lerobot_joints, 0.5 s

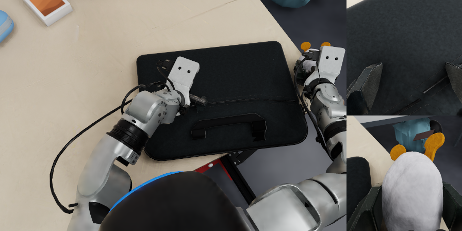R joints 5 -69 6 34 84 0 -2, 246 -506 34, 71 -53 -46, -60 -80 -2, 53. L joints -85 -9 -51 46 -68 56 13, 309 -177 62, 33 -53 -78, -81 -59 6, 79. Camera 50 1 695, 33 -18 -93, -48 -88 0
{"right_j1.pos": 5.1, "right_j2.pos": -69.2, "right_j3.pos": 5.5, "right_j4.pos": 33.7, "right_j5.pos": 83.9, "right_j6.pos": -0.3, "right_j7.pos": -1.8, "right_grip.pos": 67, "left_j1.pos": -84.9, "left_j2.pos": -9.5, "left_j3.pos": -51.0, "left_j4.pos": 46.4, "left_j5.pos": -67.7, "left_j6.pos": 55.7, "left_j7.pos": 12.9, "left_grip.pos": 99}

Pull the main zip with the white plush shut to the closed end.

{"right_j1.pos": 11.4, "right_j2.pos": -74.4, "right_j3.pos": 2.8, "right_j4.pos": 30.3, "right_j5.pos": 89.4, "right_j6.pos": 7.9, "right_j7.pos": -1.4, "right_grip.pos": 50, "left_j1.pos": -85.7, "left_j2.pos": -9.4, "left_j3.pos": -51.5, "left_j4.pos": 47.6, "left_j5.pos": -68.5, "left_j6.pos": 60.6, "left_j7.pos": 14.5, "left_grip.pos": 100}
